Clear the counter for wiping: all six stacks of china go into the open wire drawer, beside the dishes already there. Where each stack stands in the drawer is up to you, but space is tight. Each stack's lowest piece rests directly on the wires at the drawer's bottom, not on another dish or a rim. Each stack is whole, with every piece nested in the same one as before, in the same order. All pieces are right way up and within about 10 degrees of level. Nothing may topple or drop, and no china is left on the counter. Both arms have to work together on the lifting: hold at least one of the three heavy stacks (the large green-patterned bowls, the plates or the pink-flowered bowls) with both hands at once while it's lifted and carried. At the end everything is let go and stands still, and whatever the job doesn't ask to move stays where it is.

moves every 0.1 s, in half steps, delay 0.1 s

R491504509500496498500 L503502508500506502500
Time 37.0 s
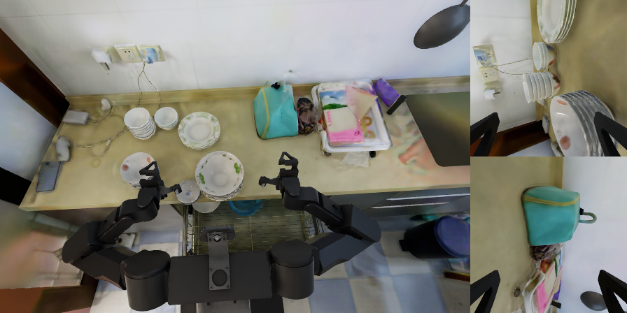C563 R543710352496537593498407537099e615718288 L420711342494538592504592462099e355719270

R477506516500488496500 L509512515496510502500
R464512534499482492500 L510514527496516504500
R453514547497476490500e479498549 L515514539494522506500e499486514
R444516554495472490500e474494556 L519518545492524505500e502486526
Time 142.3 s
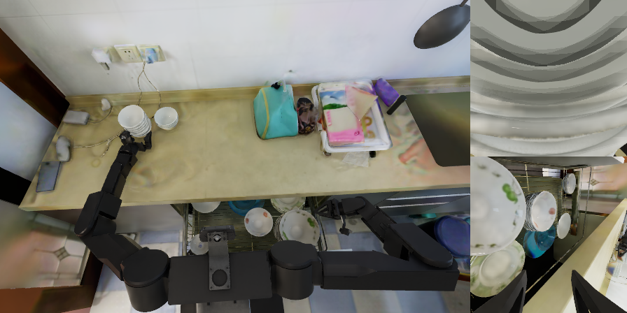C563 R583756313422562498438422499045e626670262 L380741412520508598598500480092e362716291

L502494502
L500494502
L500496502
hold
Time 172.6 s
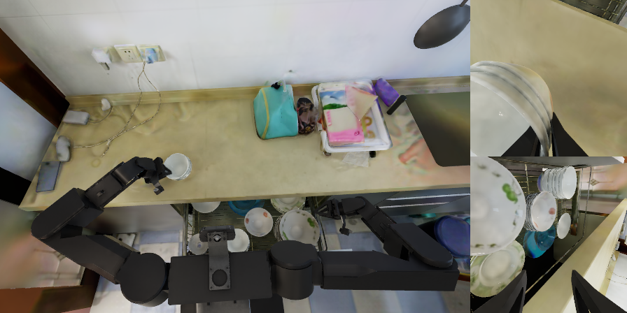C563 R583756313422562498438422499045e626670262 L426733348547585523422553466009e353683284

L522512443498512498500
L525514436500514496500
L526518420498516498500
L518516437496512498500
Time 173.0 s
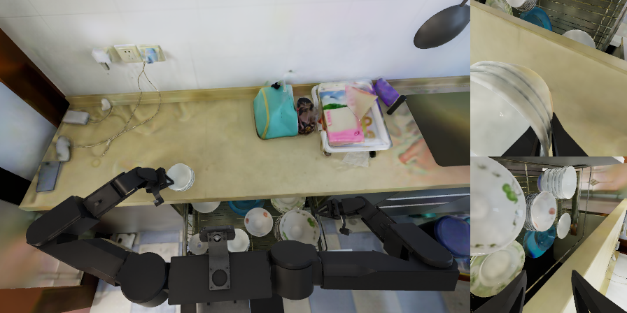C563 R583756313422562498438422499045e626670262 L430734337550585520420553473009e351683279

L520522441498510498500
L521526435498510498500
L524532417496514500500
L522526437494512500500
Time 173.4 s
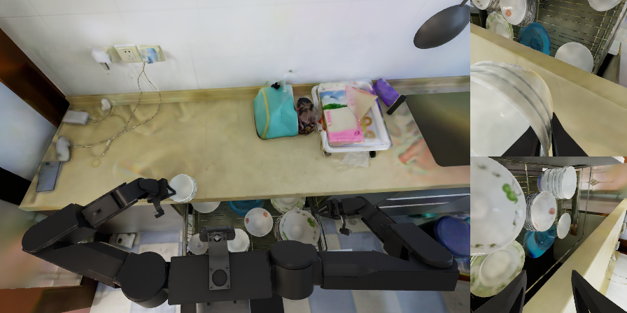C563 R583756313422562498438422499045e626670262 L433737327551584517418554478009e350684275

L522532441494512500500
L522542439496510500500
L523544433496512500500
L525556428492512499500
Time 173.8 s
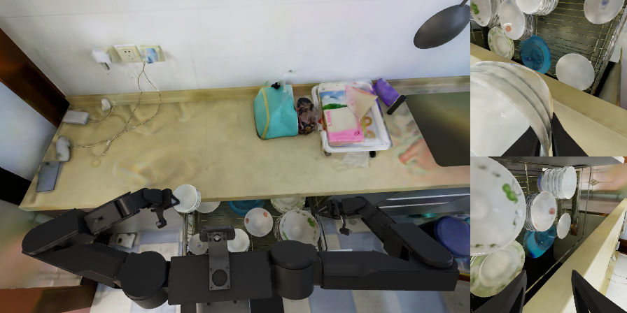C563 R583756313422562498438422499045e626670262 L437742318552584514417554484009e349685274

L528560438494510500500
L528564440492508499500
L532570444492508499500
L537572455492510499500
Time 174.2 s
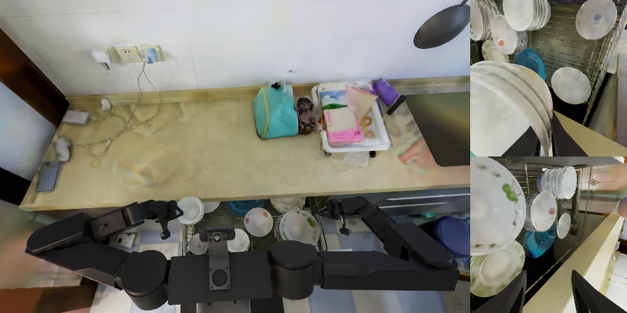C563 R583756313422562498438422499045e626670262 L439752310551585513416552487009e350690275

L539576459490508499500e521548546
L528552468492504497500
L520556477492502499500
L523566490
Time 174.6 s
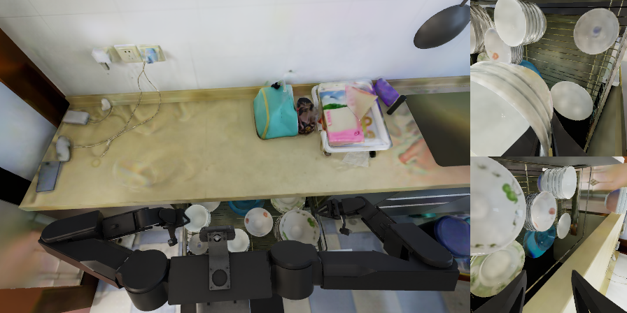C563 R583756313422562498438422499045e626670262 L445763306551586510415552489009e353697282

L529586484492500501500
L524564478490500501500
L525556480490500499500
L526562494496498500500
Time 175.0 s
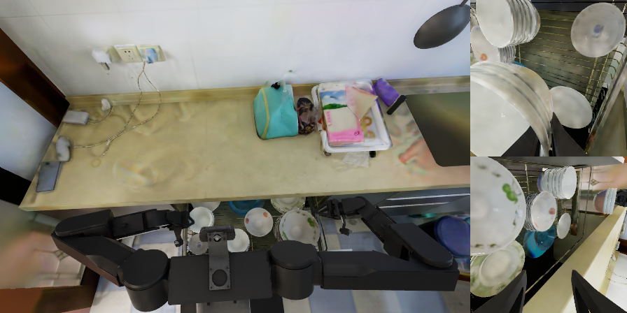C563 R583756313422562498438422499045e626670262 L447775306549586510414550488009e357705287

L532580496496498500500
L523560484490498499500
L523556482490498499500
L528562494494498500500
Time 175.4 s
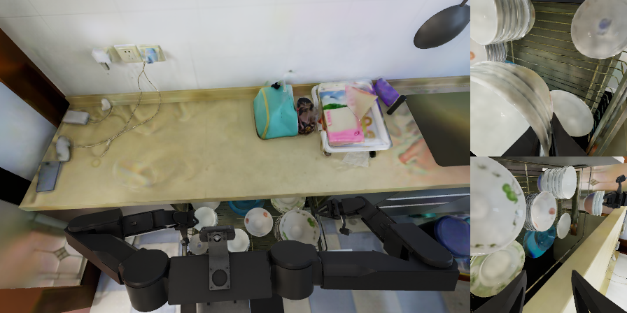C563 R583756313422562498438422499045e626670262 L450785309548587512414549486009e360712290

L536578499496496500500
L527558488494498500500
L523560482492498499500
L529566490494496500500
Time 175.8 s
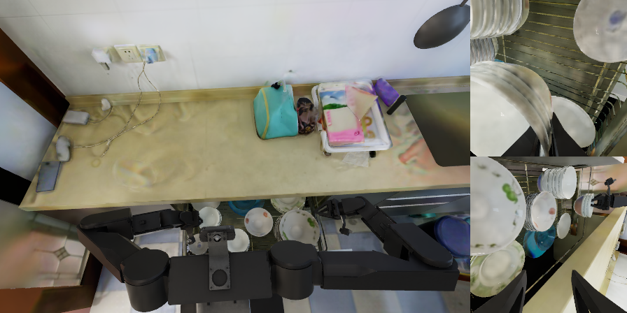C563 R583756313422562498438422499045e626670262 L454796312546588513414548483009e366720294

L538576499494494500500
L541578491494494500500
L537574491494494500500
L527550486494496500500
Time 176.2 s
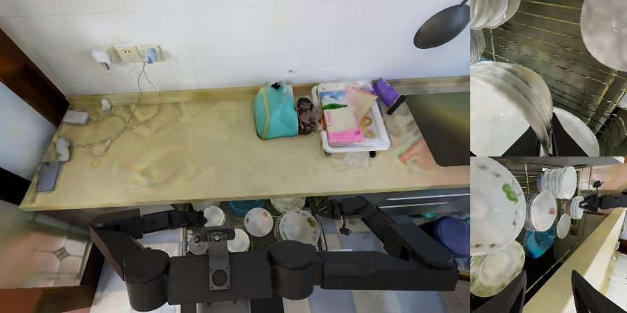C563 R583756313422562498438422499045e626670262 L458807315545588515414547479009e371727296

L521544483
L519544481
L518538479
L516534477494502498500
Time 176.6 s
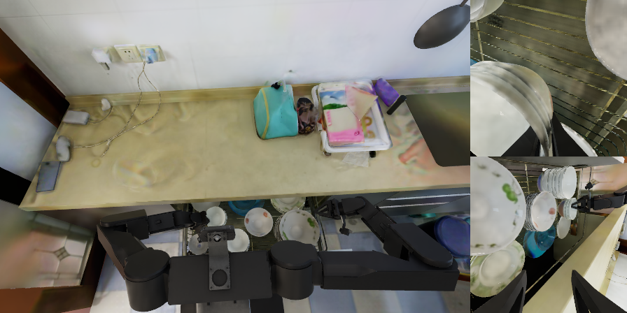C563 R583756313422562498438422499045e626670262 L459816317544588516415546477009e376733297

L518532473494502498500
L518534475494502498500
L520528475494502496500
L518520475494502498500
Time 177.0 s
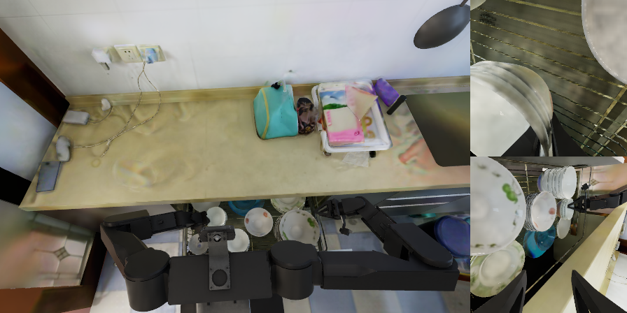C563 R583756313422562498438422499045e626670262 L459821318544589516415546477009e378735297

L516520475
L520520473496504496500
L520522471494502496500
L518524469494502498500
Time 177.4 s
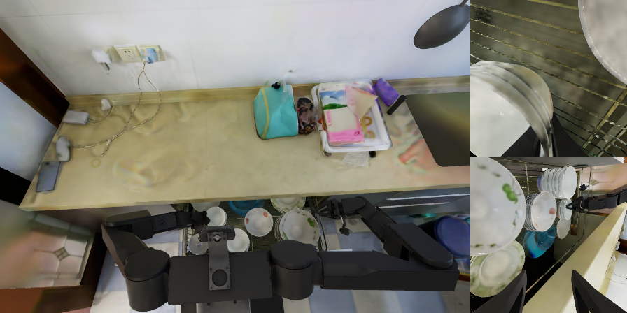C563 R583756313422562498438422499045e626670262 L459823319544589516414546477009e378736297

L520518471494502498500
L522510471494502496500
L520510471494502496500
L516510469494502498500
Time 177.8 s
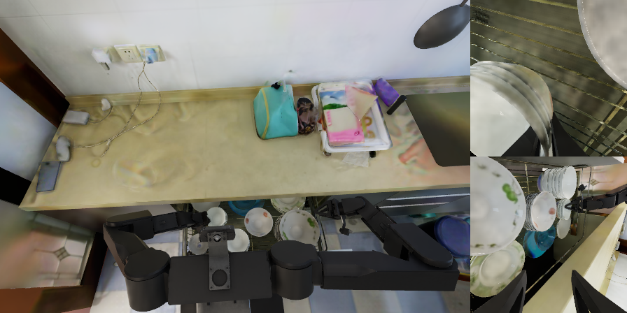C563 R583756313422562498438422499045e626670262 L459825319544589516415546477009e379736297

L516510469494502498500
L516510469494502498500
L516510469494502498500
L512508475
